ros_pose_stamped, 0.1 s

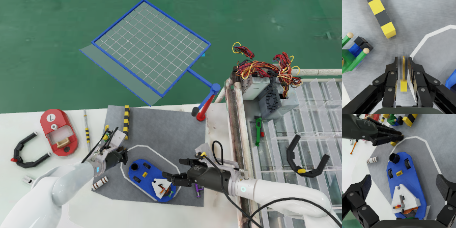R 526 -2 141, 24 77 -58, 53 -61 -59, 98. L 604 198 17, 38 -18 -91, -43 -90 0, 17. Camera 447 23 918, 34 -3 -94, 3 -100 4
right_pose: {position: {x: 0.5259, y: -0.0024, z: 0.1411}, orientation: {x: -0.867, y: -0.201, z: -0.232, w: 0.392}}
right_gripper: {position: 0.0984}
left_pose: {position: {x: 0.6039, y: 0.1980, z: 0.0174}, orientation: {x: 0.953, y: -0.217, z: 0.208, w: 0.045}}
left_gripper: {position: 0.0165}

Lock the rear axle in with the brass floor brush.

right_pose: {position: {x: 0.5260, y: -0.0024, z: 0.1412}, orientation: {x: -0.867, y: -0.201, z: -0.232, w: 0.392}}
right_gripper: {position: 0.0989}
left_pose: {position: {x: 0.6048, y: 0.1955, z: 0.0135}, orientation: {x: 0.953, y: -0.215, z: 0.207, w: 0.046}}
left_gripper: {position: 0.0132}
